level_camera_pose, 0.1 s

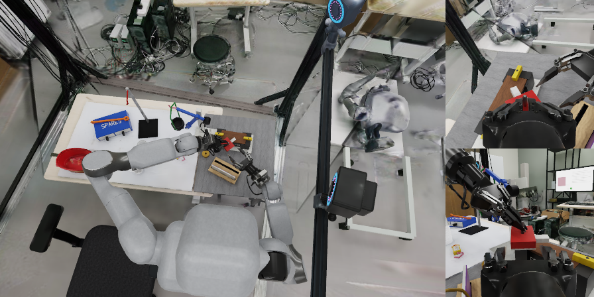R 74 1146 421, -63 18 76, 77 2 64, 63. L 44 1122 461, 64 70 30, 24 19 -95, 8. Camera 1294, 1 93 36, 100 -1 0
R519787355437518576577502564063 L511780365564570530524519405008

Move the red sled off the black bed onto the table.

R515787360437518576577502563062 L511780365565570530523520405000
